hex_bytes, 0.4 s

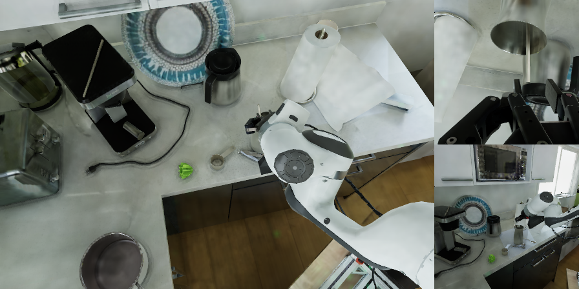R 137 696 456, -2 66 75, -97 18 -18, 33. Camera 930, 0 89 46, 100 1 0

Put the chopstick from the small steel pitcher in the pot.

7F88037FF800800800A01
